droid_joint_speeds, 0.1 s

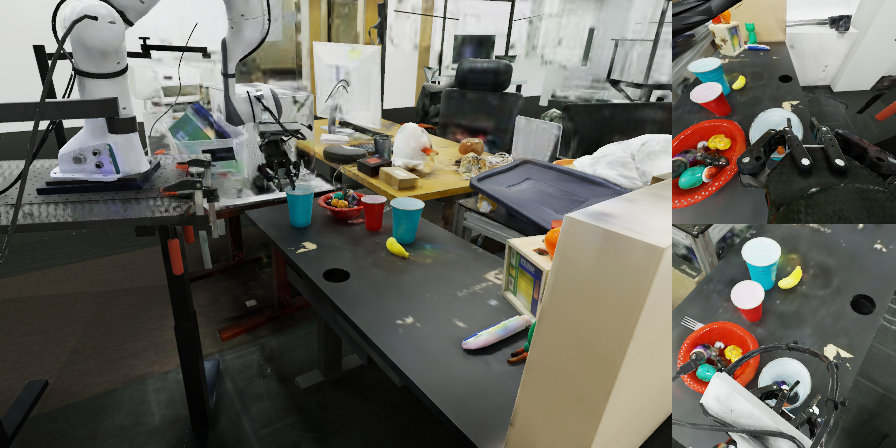R joints 26 50 8 -118 -67 112 -13, 429 90 132, 18 -82 -55, -97 -22 2, 37. Camera 351 -1141 548, 17 90 -40, 98 -18 1

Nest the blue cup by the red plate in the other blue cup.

[-0.01, 0.05, -0.03, 0.01, -0.05, 0.05, 0.04, 0.58]
